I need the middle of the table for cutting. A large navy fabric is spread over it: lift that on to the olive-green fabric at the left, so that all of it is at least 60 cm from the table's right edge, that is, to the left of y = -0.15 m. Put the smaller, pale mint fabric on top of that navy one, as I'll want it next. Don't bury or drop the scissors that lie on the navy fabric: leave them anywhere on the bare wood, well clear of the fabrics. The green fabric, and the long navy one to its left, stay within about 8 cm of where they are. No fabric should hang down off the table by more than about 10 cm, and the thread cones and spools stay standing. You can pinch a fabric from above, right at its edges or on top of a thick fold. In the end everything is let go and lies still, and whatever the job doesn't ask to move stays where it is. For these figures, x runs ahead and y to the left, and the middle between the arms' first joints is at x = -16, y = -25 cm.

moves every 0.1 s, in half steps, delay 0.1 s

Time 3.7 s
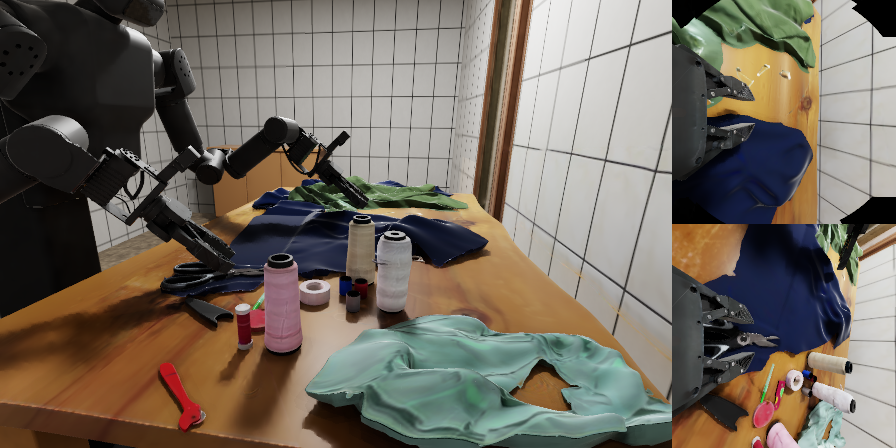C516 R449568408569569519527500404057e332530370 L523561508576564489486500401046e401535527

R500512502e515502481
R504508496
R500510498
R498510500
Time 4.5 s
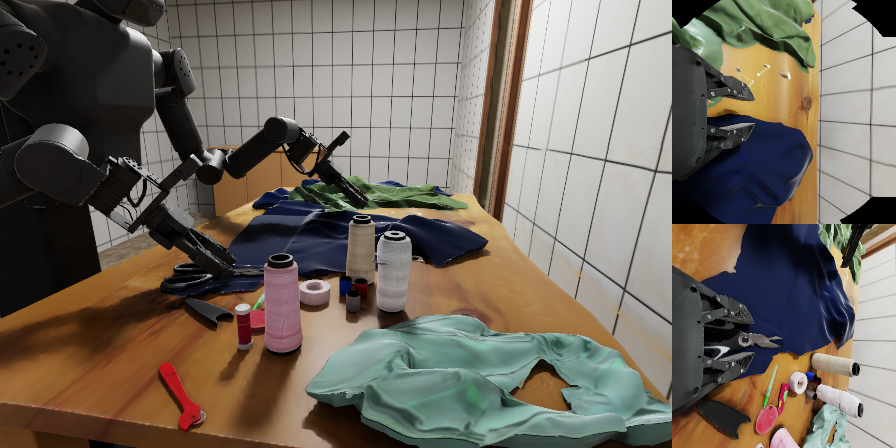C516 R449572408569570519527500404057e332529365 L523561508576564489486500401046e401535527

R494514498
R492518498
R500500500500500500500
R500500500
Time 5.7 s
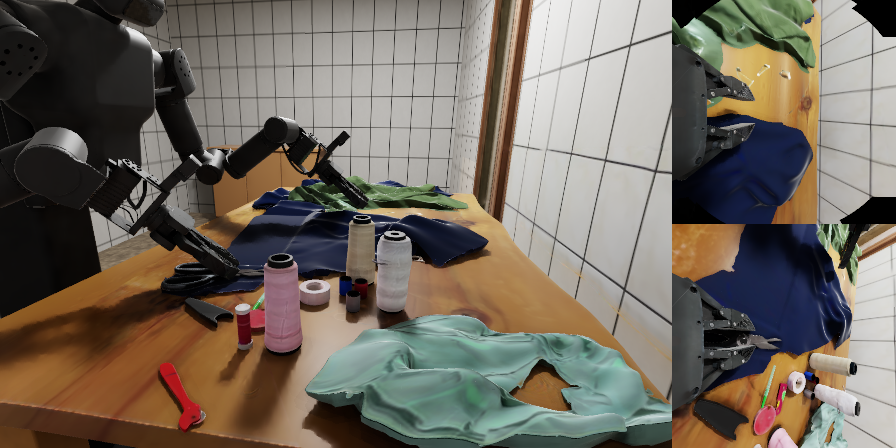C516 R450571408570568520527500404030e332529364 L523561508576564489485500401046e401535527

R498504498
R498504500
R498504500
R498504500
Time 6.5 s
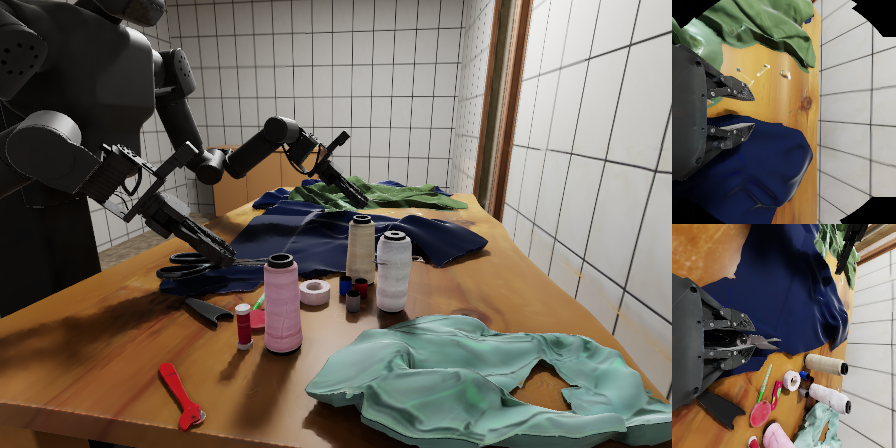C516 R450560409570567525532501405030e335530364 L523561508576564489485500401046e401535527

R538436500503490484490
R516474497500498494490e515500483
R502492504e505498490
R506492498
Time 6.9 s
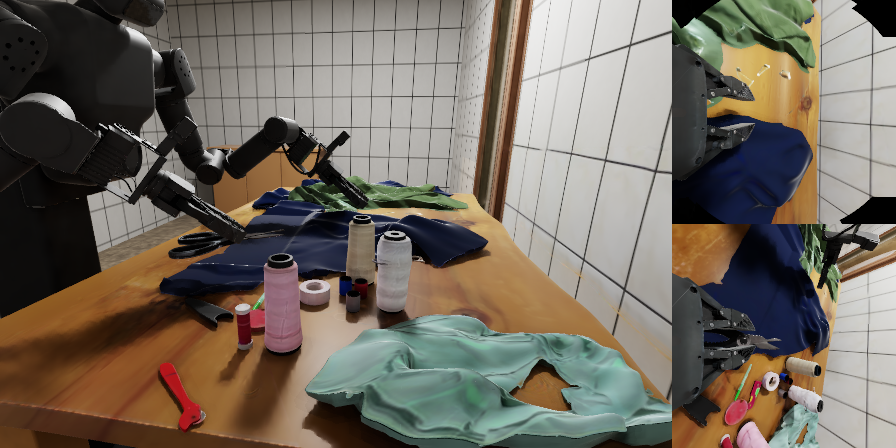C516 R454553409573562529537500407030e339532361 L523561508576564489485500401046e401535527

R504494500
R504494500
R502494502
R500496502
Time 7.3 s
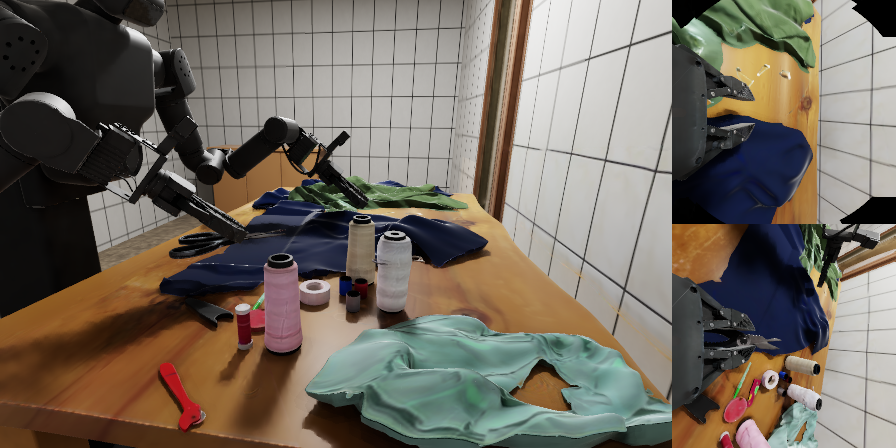C516 R455552409573562528536500407030e340532361 L523561508576564489485500401046e401535527

hold
hold
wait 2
L496506498502500502500
L492510496
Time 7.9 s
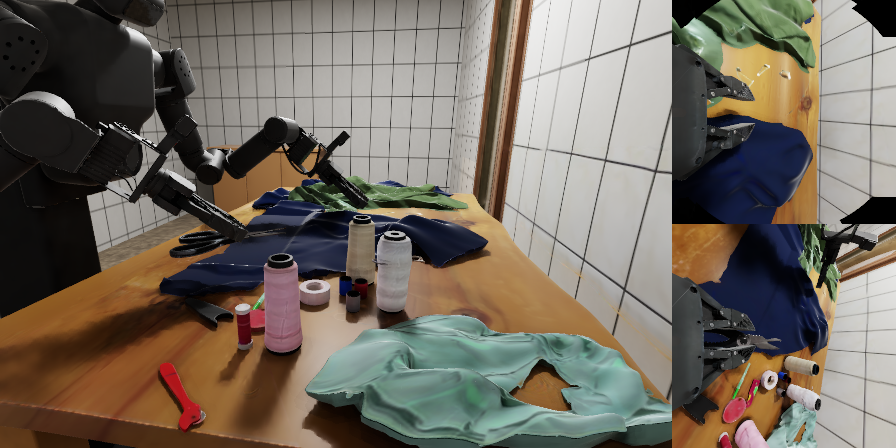C516 R455552409573562529536500407030e340532361 L523561508575565489486500401046e401536526

L492510494502500504500
L490512495
L494508494502500504500
L496510498e499496512
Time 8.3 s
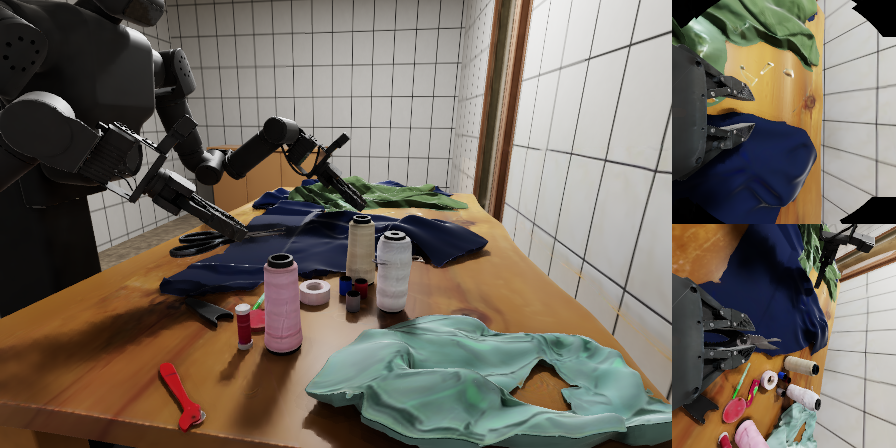C516 R455552409573562529537500407030e340532361 L521563507573567490485501401046e401536527

L500512500e495494518
L498516504
L496520500
L496516500
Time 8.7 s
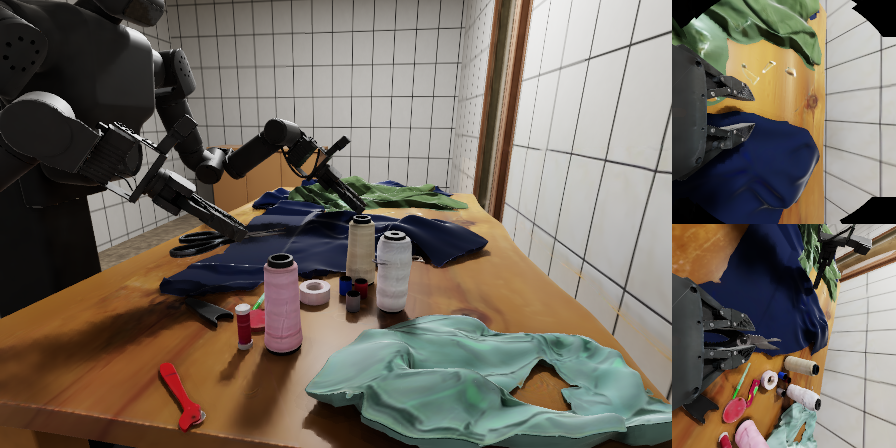C516 R455552409573562529536500407030e340532361 L521566507574567490485501401046e400535528

L498514502
L498516502
L498520502
L496522502e491496517
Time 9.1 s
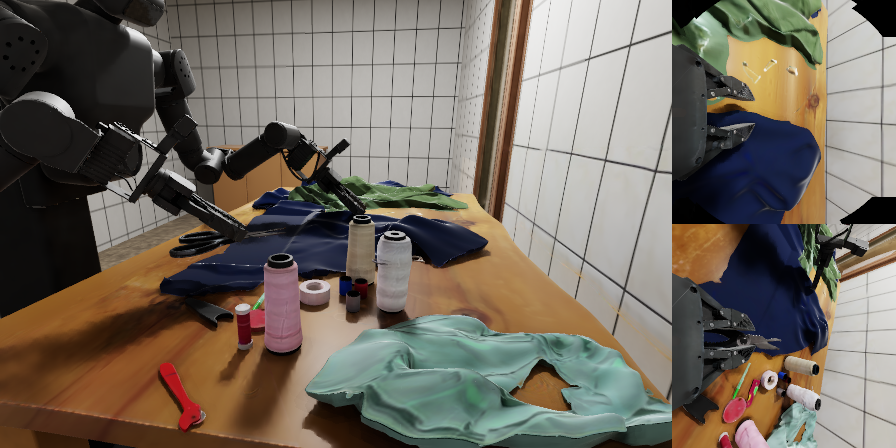C516 R455552409573562529536500407030e340532361 L522567507574566490485501401046e400535528

L500500500500500500500
L500500500
hold
hold
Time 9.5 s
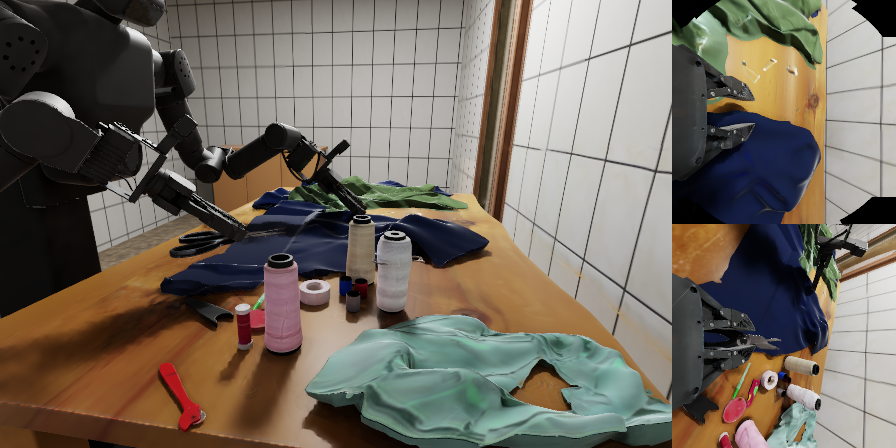C516 R455552409573562529536500407030e340532361 L522567506574566490485501401046e400535530

L500502500500500500460
L500502500500500500460
L498504502500500500465
L498504500500500500483
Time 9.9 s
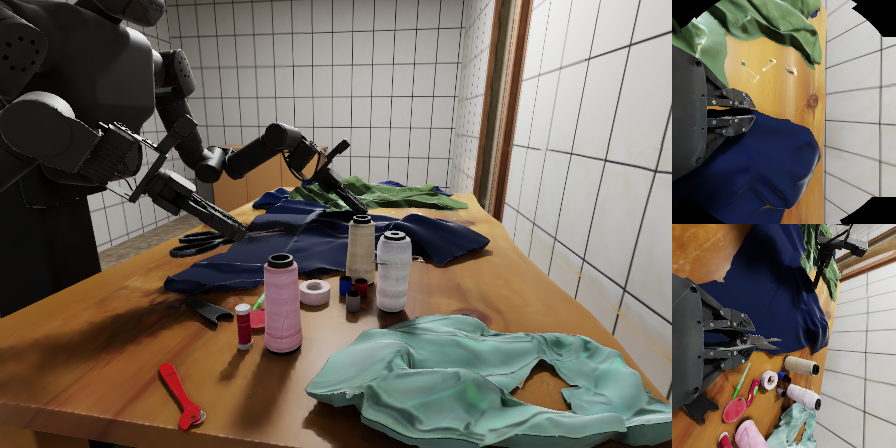C516 R455552409573562529536500407030e340532361 L522567506574566490485501401013e400535530

L498504500500500500488
L498504500500500500488
L498504500500500500488
hold
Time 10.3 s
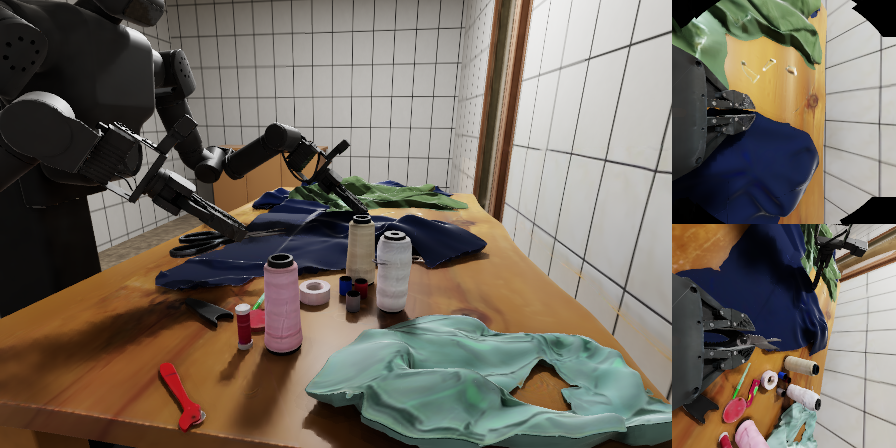C516 R455552409573562529536500407030e340532361 L522567507575566490486501401013e399535530

hold
hold
hold
L511460517500502492490
L522416535497502482490
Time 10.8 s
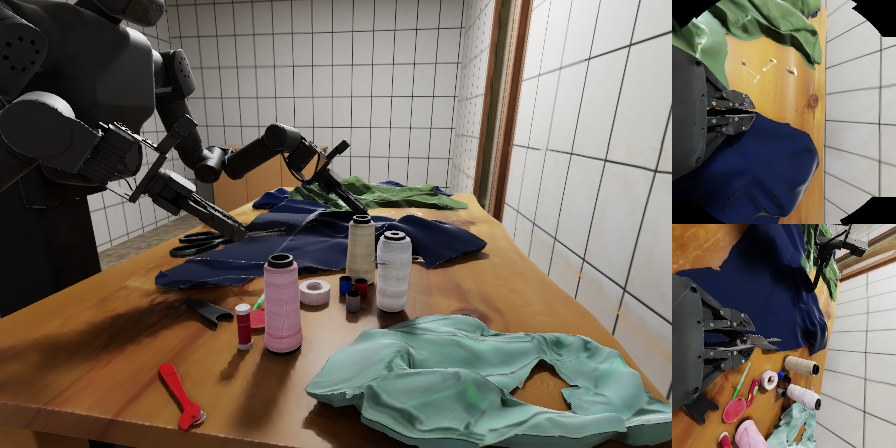C516 R455552409573562529536500407030e340532361 L522566507575565488484500401012e399534532

L533386550497502474490
L533382550497502474490
L529386554497498474490
L527384559497498474490
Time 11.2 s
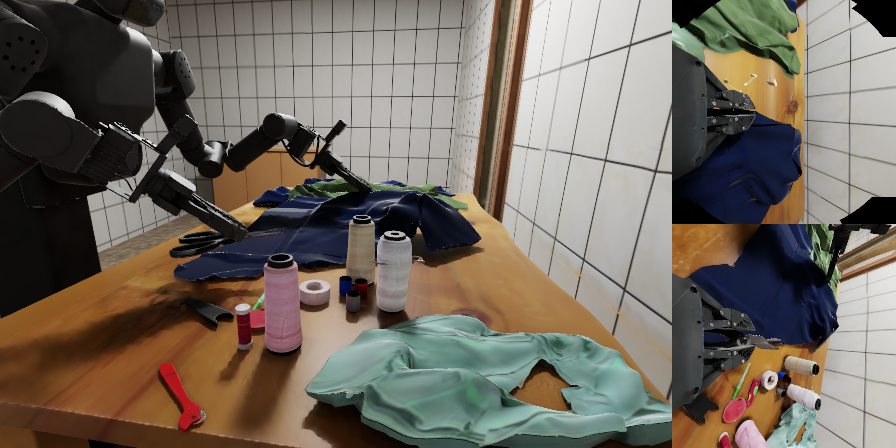C516 R455552409573562529536500407030e340532361 L527545516584552486483500401012e399531537

L520390565499490478490
L516392571501482480490
L512390569501482480490
L510390574499482480490
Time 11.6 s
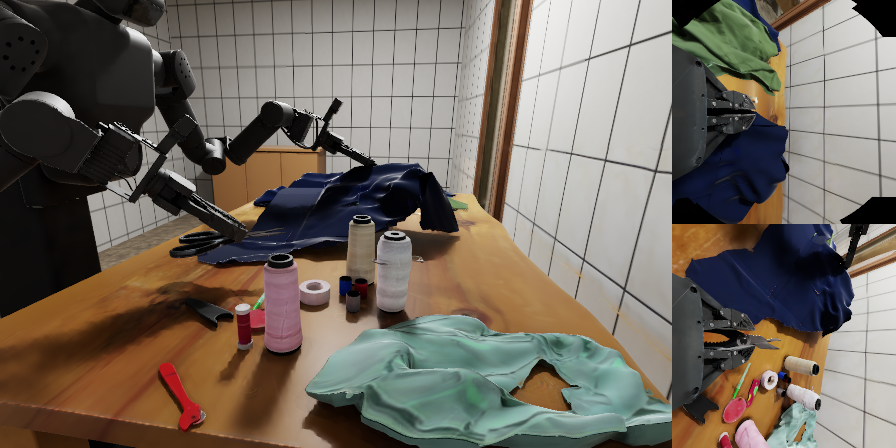C516 R455552409573562529536500407030e340532361 L530525532591541495494502400011e400529540

L508392576499480480490
L508392576501480480490
L508392574501482480490
L506392576501482480490
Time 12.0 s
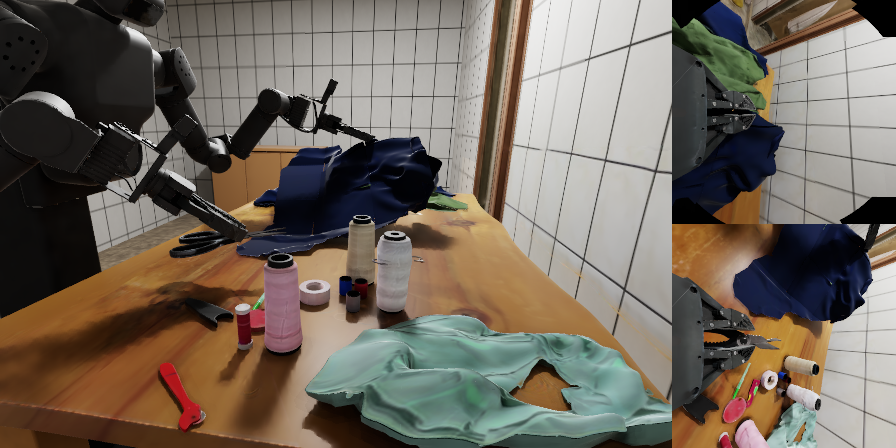C516 R455552409573562529536500407030e340532361 L531509545595532506506503400011e403527540

L504392578499480480490
L504392580499480482490
L504392578501482482490e529470520
L504390578501480480490e525468523
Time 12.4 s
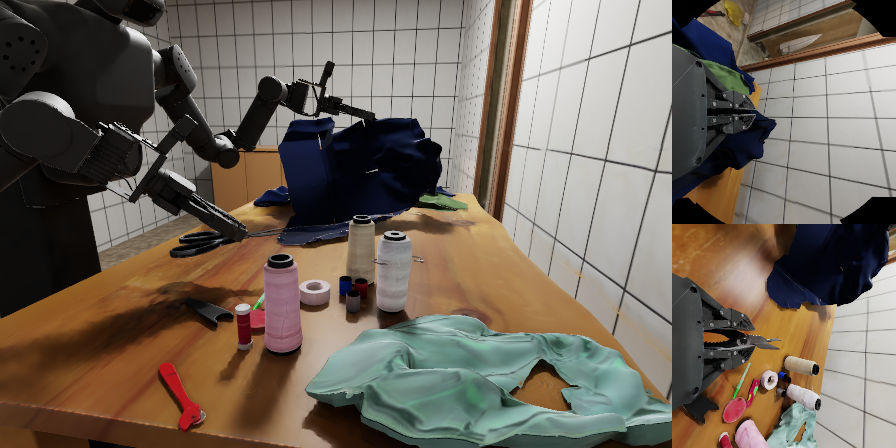C516 R455552409573562529536500407030e340532361 L532491560596522519519502402010e409524542

L503428548499488486490
L501466514500498492490
L500484500
L498486502
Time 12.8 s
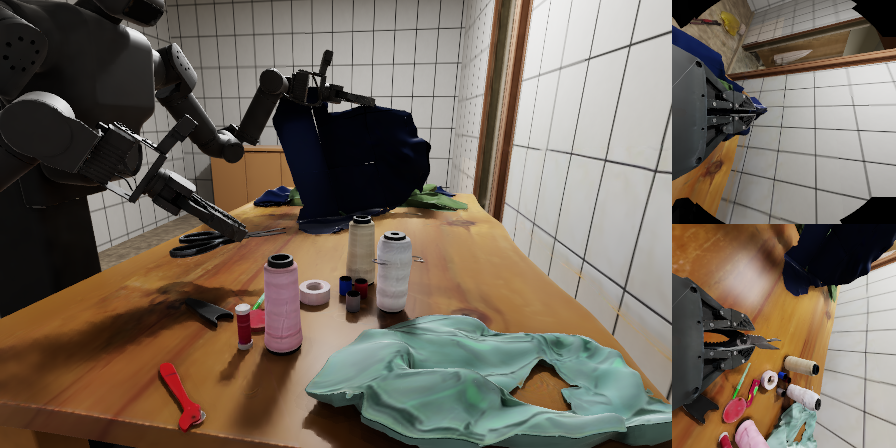C516 R455552409573562529536500407030e340532361 L532484566596517523523501403010e411521545

L498486502
L498486502
L500488500
L500492500
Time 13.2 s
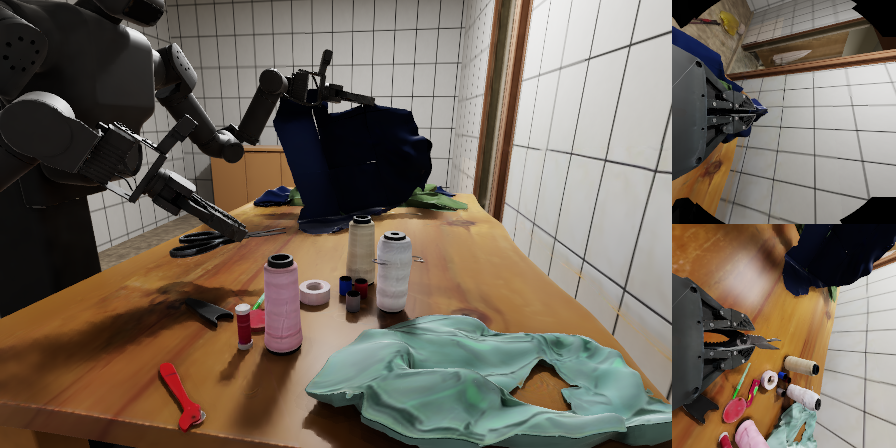C516 R455552409573562529536500407030e340532361 L532483566596516523524501403010e410521545

L500494500
L500496500
hold
R500506504 L502512528498494502490
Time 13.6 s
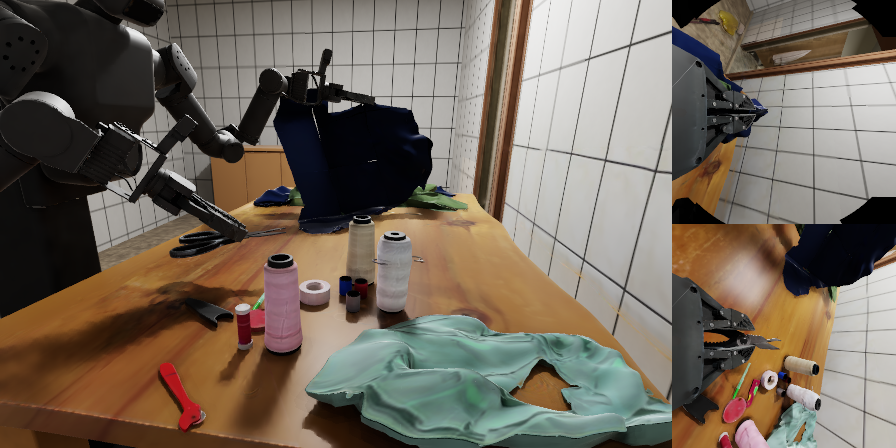C516 R455552409574561529536500407030e340532361 L532483567596516524524500403010e410520545

R500512508498498502490 L503526556498490506490
R496518508498498506490 L504536570498488508491
R500514508 L504536568496488508491
R503514510498500504490e522504491 L502542568496488508491
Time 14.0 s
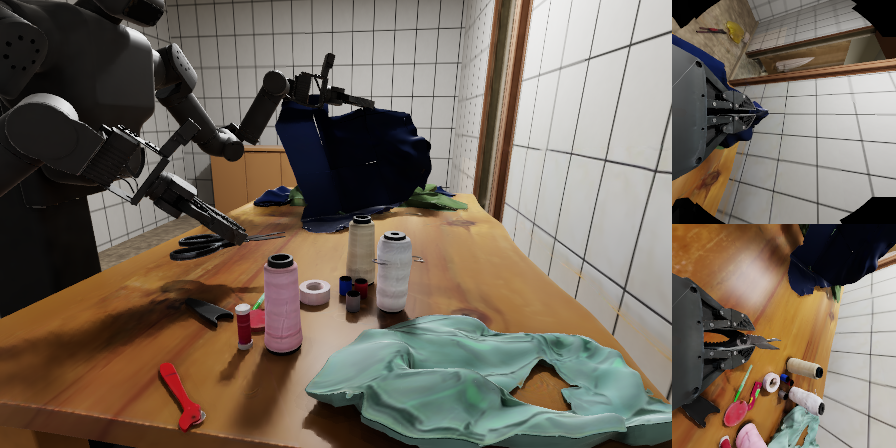C516 R454555411571564529537500407030e342532361 L533488580593521531532500405010e410519547

R501516510e527506486 L502538568496488508491
R504514506496498504490 L502540566496488508491
R500516508 L504542564496490508491
R505512510500500504490e522504493 L504542564498490508491
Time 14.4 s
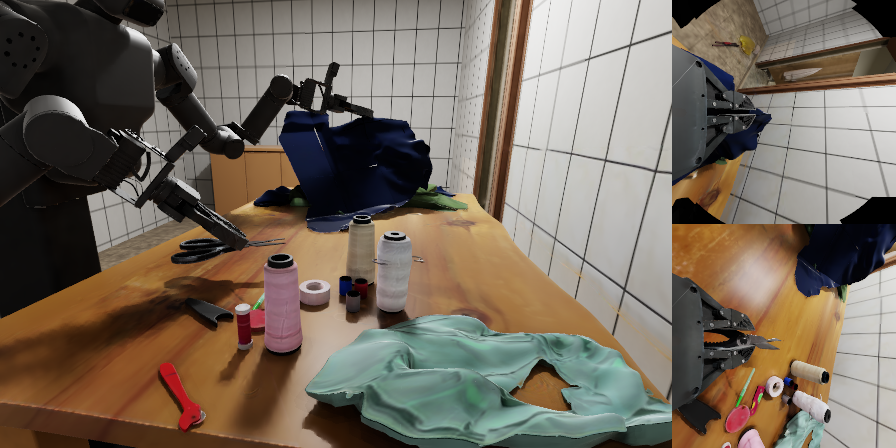C516 R454558412570566528538500407030e345533360 L533495591589526537538499408010e410517549

R500516508498500504490e521502487 L501548560498488508491
R504516502496498504490 L501554554496488508491
R500516506 L503558550496490508491
R502514506e511494479 L501562546495492510491
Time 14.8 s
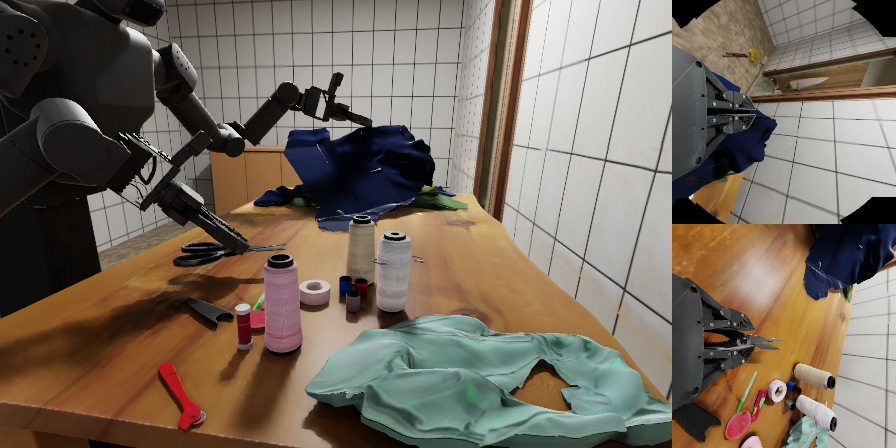C516 R454561414567569528538500408030e348533358 L534504603585530543546500411010e410516550

R500516504e510490469 L500570538495494512491
R500520502 L500572536495496512491
R500520502 L500574530495496512491
R500520502498500502490 L498574528495494510491
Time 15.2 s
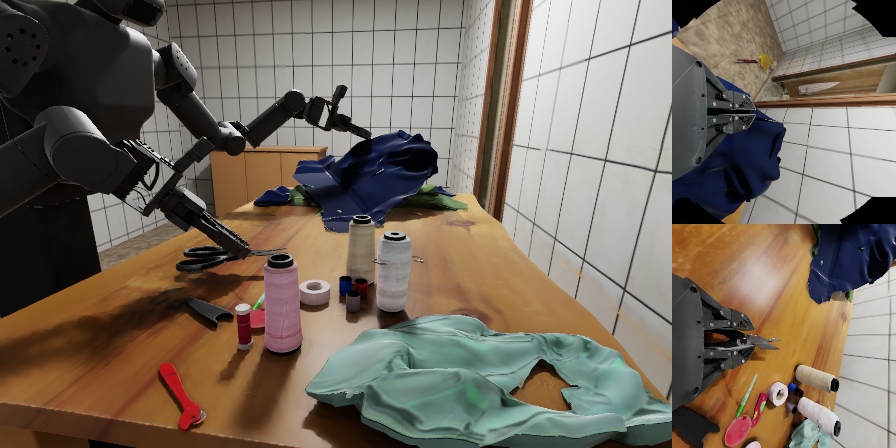C516 R455564414567569527538499408030e349531354 L534518612580539546549500413010e411515551

R496520502e511492479 L497576522493496510491
R500518500e511490475 L497580522493496512491
R500520498 L497578522495496512491
R500518502 L497572520495496510491
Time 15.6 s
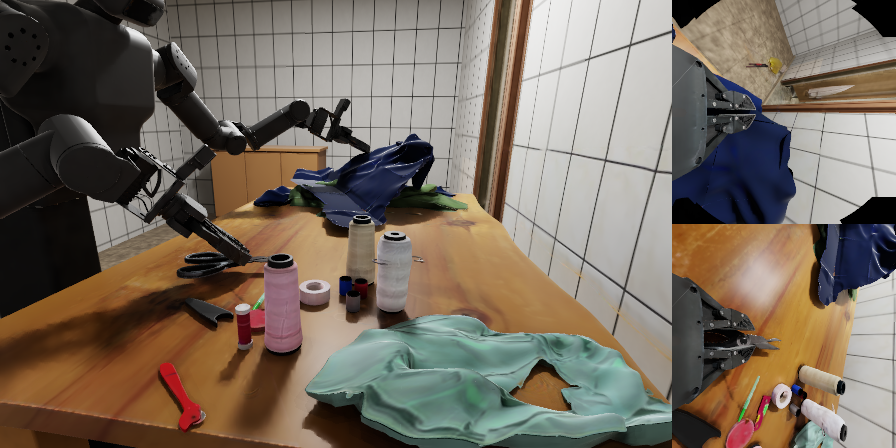C516 R455567414567569527538499407030e349530351 L534531616577545546552500414010e412514550

R498514502 L497550512496498506491
R498512500500500502490 L499540510498498506491
R498510500 L499540510498498506491
R498510502 L496540508496498506491
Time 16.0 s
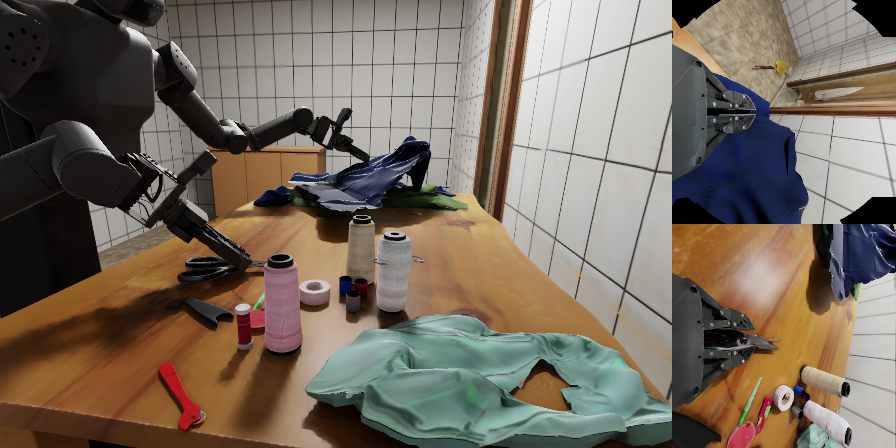C516 R455569414567569527538499407030e349529350 L533540619574549546553500415010e414513550

R498508502 L496532508498498506491
R498508500e507496490 L498526506
R500506500e509496489 L498524504498500504491
R500506500 L498522502
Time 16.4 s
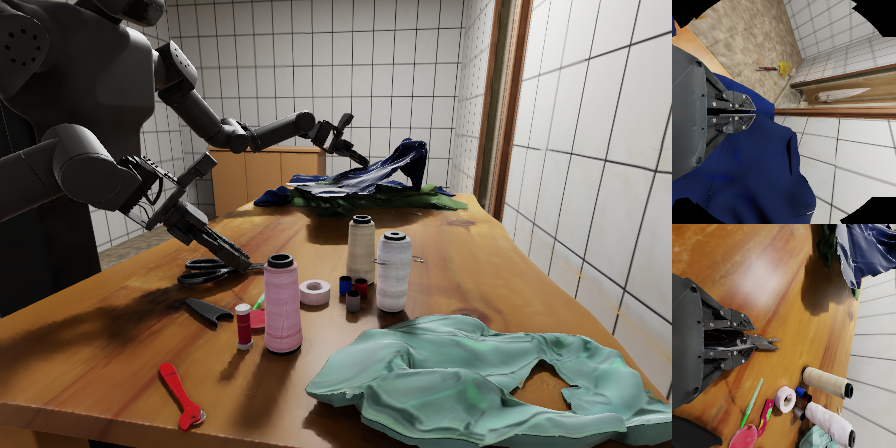C516 R454571414567570527538500407030e349529349 L533544620572551546554500416010e415513550

R502504500 L498518502
R502504500 L498518502498498504491
L496520502
R500502500 L498520502
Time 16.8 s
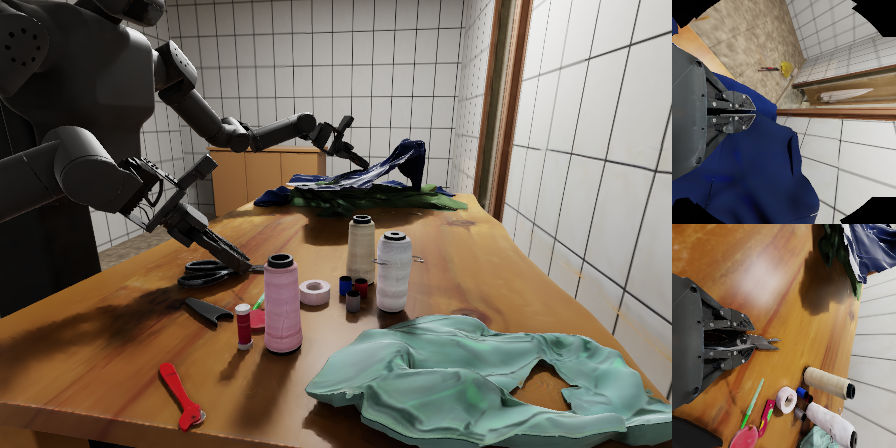C516 R454571414567570527538500407030e349529349 L533546621572552547555500416010e415512550

L498518500
L498512498
L498508496
L498508496
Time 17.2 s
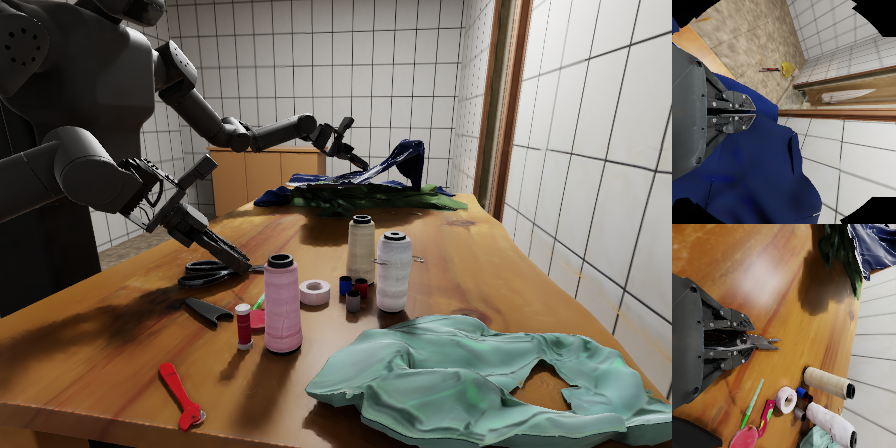C516 R454571414567569527538499407030e349529349 L533547622571552547555500416010e416512550

L498508498
L498508498
L498506498
hold
